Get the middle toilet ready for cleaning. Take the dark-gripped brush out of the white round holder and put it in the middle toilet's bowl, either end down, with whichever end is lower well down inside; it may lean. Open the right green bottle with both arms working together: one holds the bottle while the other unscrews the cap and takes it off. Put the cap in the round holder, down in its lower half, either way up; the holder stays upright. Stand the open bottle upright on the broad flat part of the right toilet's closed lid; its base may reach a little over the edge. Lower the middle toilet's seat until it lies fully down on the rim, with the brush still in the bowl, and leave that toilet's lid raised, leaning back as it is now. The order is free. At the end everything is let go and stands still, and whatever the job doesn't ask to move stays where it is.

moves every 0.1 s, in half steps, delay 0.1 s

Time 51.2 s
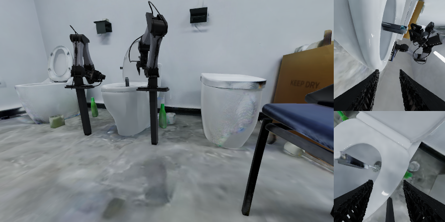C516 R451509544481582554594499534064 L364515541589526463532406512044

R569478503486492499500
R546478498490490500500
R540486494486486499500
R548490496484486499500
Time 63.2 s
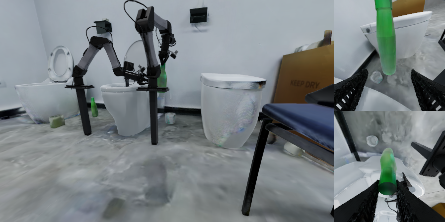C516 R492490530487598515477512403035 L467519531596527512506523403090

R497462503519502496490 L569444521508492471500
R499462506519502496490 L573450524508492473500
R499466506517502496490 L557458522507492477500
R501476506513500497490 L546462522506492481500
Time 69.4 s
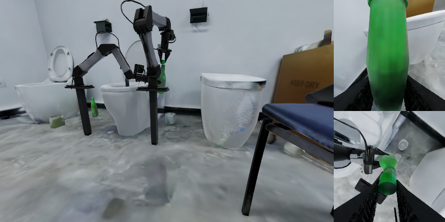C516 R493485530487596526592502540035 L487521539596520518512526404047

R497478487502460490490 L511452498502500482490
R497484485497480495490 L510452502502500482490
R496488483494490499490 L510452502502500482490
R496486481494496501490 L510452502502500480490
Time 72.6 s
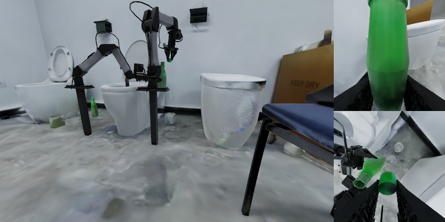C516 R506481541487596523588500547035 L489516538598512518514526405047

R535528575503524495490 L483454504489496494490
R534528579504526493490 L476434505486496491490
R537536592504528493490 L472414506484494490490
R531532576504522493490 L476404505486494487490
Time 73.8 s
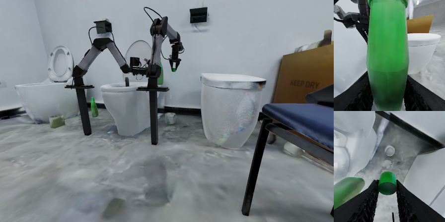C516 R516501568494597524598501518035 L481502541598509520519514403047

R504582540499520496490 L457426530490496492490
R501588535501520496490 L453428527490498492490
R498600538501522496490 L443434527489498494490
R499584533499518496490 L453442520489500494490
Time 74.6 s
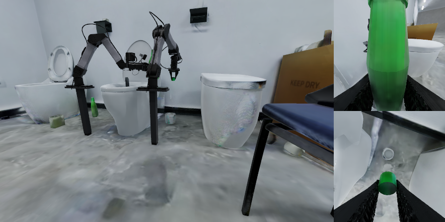C516 R515522576497597524600502504035 L471491551597505524524507403046

R494586527501518496490 L453444519491500496490
R498586530501520494490 L449448518489502496490
R494600536501520494490 L442450520488502497490
R493586523499516494490 L451458518488502497490
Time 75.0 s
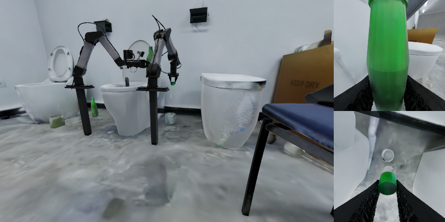C516 R515531579498597524600502498035 L467486554597503525525505403046

R493588521499518494490 L463466508490502498490
R495586525501520494490 L474476496492502498490
R493600531501522494490 L478486489493504503490
R491586521501518496490 L480488490493504503490
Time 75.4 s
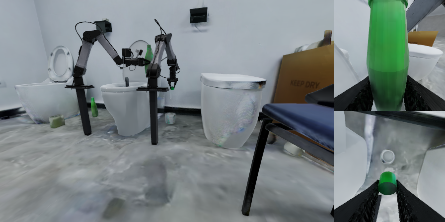C516 R513544583500597522600502491035 L464482558596502526526502404046

R493582523501518494490 L480486490494504501490
R496580530504518493490 L483480492
R495596534504520493490 L488480497
R494578529501516494490 L494486501
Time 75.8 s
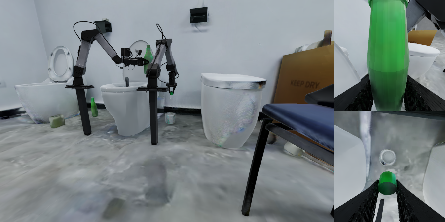C516 R512554585500598521599503485035 L462482556597505525525500403046

R497572534506516493490 L498496502
R501568543508518491490 L499506504
R502582549508518491490 L499508504
R499572535506514493490 L499506504
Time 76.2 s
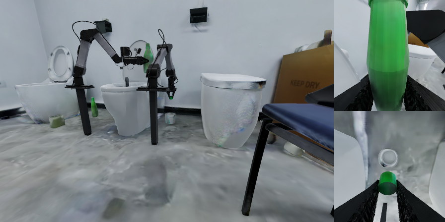C516 R510568587501598519598503479035 L461479556597503524524499403046

R497576524504512493490 L499506504
R497578524504512493490 L502504502
R499586533506510491490
R497576524504508493490
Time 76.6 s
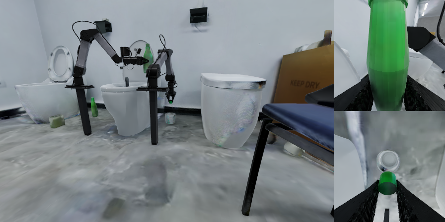C516 R510579590502598519597503475035 L461480556597503524524499403046

R496568518504506493490
R498556518504506493490
R501552523506506491490
R499550516504506493490
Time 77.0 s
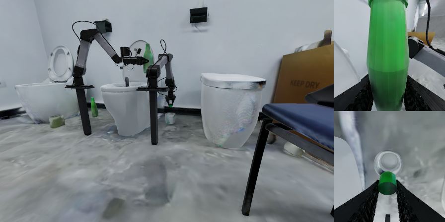C516 R510588591502598518596503473035 L461480556597503524524499403046

R496546511504504493490
R496540509502504492490
R496536509504504493490
R498536510504504493490
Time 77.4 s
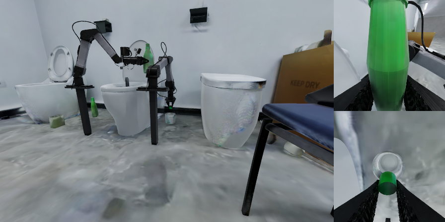C516 R510593592502598519596503473035 L461480556597503524524499403046

R496536507502504492490
R496538507502504492490
R496532507502504492490
R497526505501504494490
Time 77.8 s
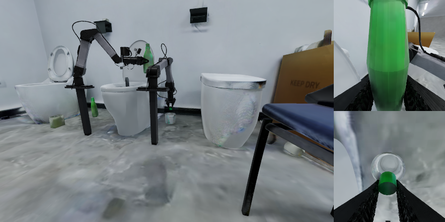C516 R510596592502598519596503473035 L461480556597503524524499403046

R497520505501504494490
R497518503501504494490
R496520501501504494490
R496520499501504494490
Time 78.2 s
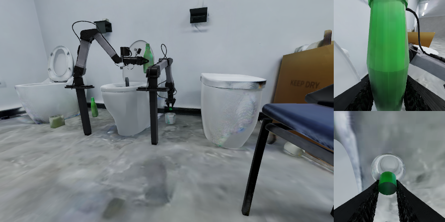C516 R510596593503598519596503473035 L461480556597503524524499403046

R496518499501504494490
R498512500
R500506500
hold
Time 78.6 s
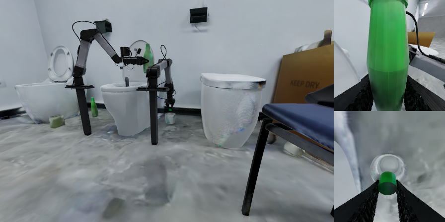C516 R509599593505598520596501472035 L461480556597503524524499403046

hold
R499502494
R499502494
R497502493
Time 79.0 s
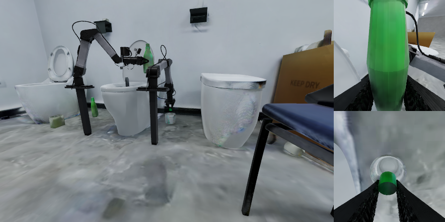C516 R509598594506598521596500471035 L461480556597503524524499403046

R499502494
R497502493
R497502493
R497502493
R499520496
R500536498
R502558502
R504568517
R510562531509498498490
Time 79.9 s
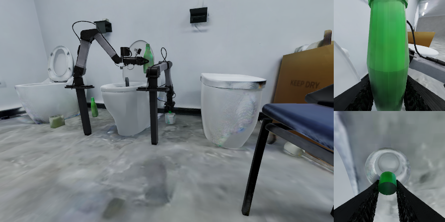C516 R508604591505598517596500471035 L461480556597503524524499403046

R510552537511498498490
R510540539511498498490
R512532539511500498490
R512526541509500498490
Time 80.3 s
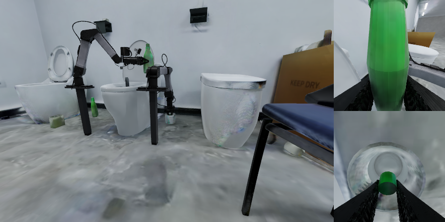C516 R509618591505598517596500471035 L461480556597503524524499403046

R512522539509498498490
R514514542
R512504539
R512496539
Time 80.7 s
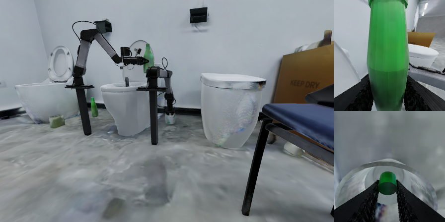C516 R510622596506598521596500471035 L461480556597503524524499403046

R511492533
R510492529
R506494518
R507496514
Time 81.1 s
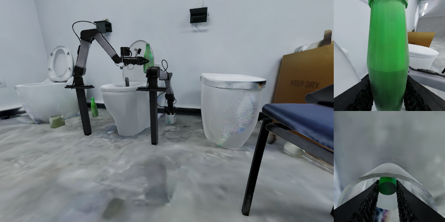C516 R511622601507597522596500471035 L461480556597503524524499403046

R507494516
R508494520
R510492521
R507490516
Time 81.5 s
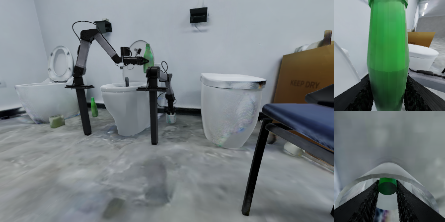C516 R512623603506597522596500471035 L461480556597503524524499403046

R506492510
R507492508498500500514
R506492510500500500506
R506490510500498500505
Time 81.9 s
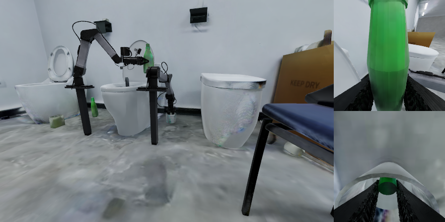C516 R512623604506598521596500471038 L461480556597503524524499403046

R504498501
R503498503
R503498503
R502498502
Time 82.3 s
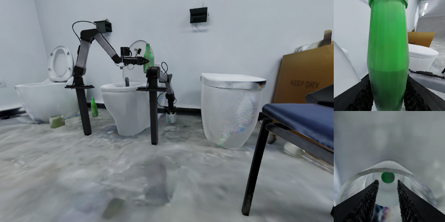C516 R512622605506598521596500471041 L461480556597503524524499403046

hold
hold
hold
hold
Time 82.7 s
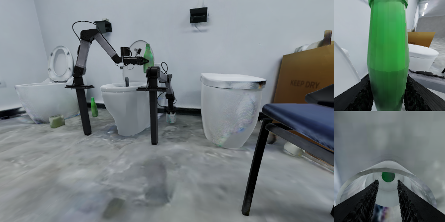C516 R512622605506598521596500472041 L461480556597503524524499403046

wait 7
R501484504
R501470506
R503444507
R502420509
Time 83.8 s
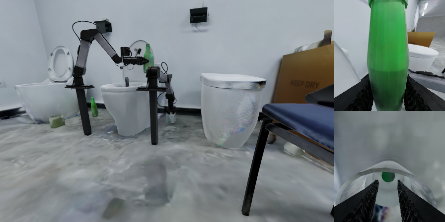C516 R512622604506598520596500472041 L461480556597503524524499403046

R504384517
R509352535509502498500
R512322531515500495500
R515356536518500494500
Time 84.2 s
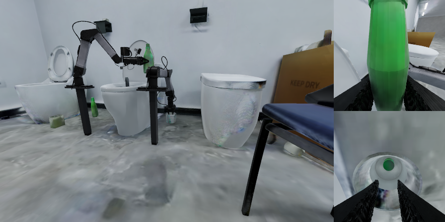C516 R511612599504599514596500472041 L461480556597503524524499403046

R513356517522498494500
R511358506524496493500
R505344477520496494500
R512324492528494494500
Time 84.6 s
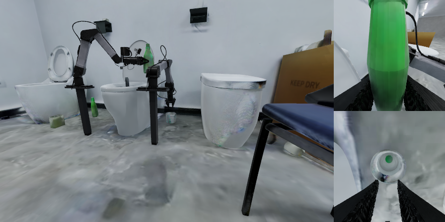C516 R510596596505599516596499473041 L461480556597503524524499403046

R520358521530496492500
R517358516532496493500
R506362493530496494505
R492352459527494498505
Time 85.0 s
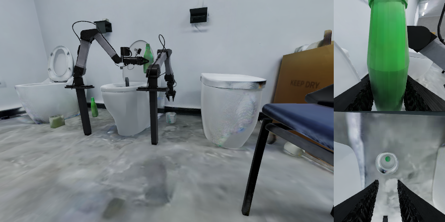C516 R511575592508597524597498476042 L461480556597503524524499403046

R492336461533494497505
R494328470540494494500
R490334463540494494500
R483346453538492496500
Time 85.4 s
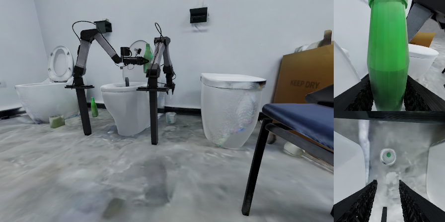C516 R509557582508595531598499478047 L461480556597503524524499403046

R479354446536492495506
R476358440536492495506
R473360435535492497505
R470364428531492498500
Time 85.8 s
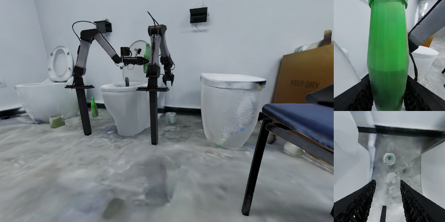C516 R505532572509588547598499481053 L461480556597503524524499403046

R468370421529492498505
R465378415525490499500
R463386408522490501500
R461392406520490502500
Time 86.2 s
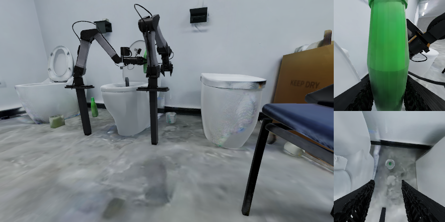C516 R502509562511578562599499484057 L461480556597503524524499403046

R455398406520490502505
R450400409518488504505
R441392422520484502506
R436376437526482504500
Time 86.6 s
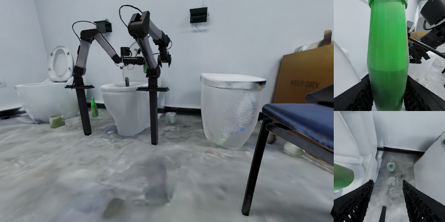C516 R497491549509571570599499487062 L461480556597503524524499403046

R424366455530478502506
R416366463532474503500
R405372477534472505505
R401374485533472507500
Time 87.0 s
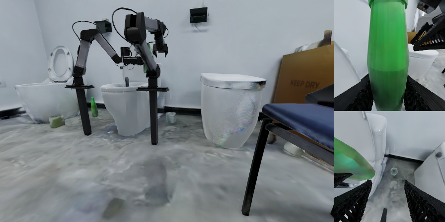C516 R489474543504562578600499496068 L461480556597503524524499403046

R401372493535474508506
R411366495537480508500
R433394518535490508500
R454428543529498508500
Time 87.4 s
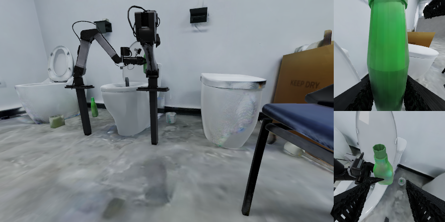C516 R468453541482549585598499521075 L461480556597503524524499403046

R472452562525506507500
R485464568525510507500
R493466560527510510500
R499470551527510510500
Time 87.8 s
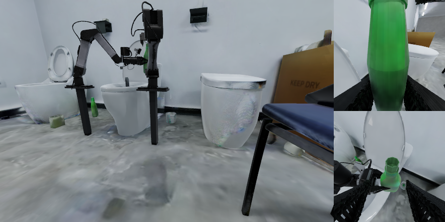C516 R461452549479548585597499525075 L461480556597503524524499403046

R499478543523508509500
R498480536521508509500
R498480530521506509500
R498480526519506508500
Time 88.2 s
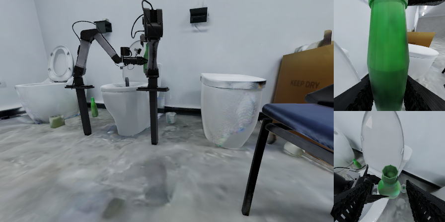C516 R461452554480545587597499523075 L461480556597503524524499403046

R499480524519506508500
R497478522519506508500
R497480522519506508500
R498480520517504508500
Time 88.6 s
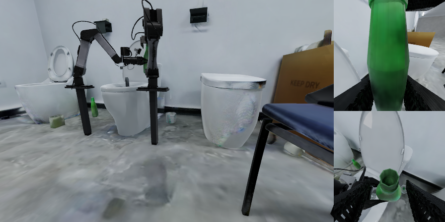C516 R460454558480545587597499523075 L461480556597503524524499403046

R501478515517504508500
R500476510517504508500
R501474506517504508500
R503476507517504508500
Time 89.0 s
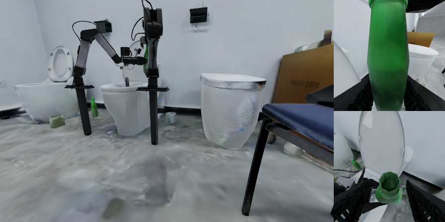C516 R460455559480545587597499523075 L461480556597503524524499403046

R501476504517504508500
R501474504515504507500
R502470502515504505500
R502472502512504503500
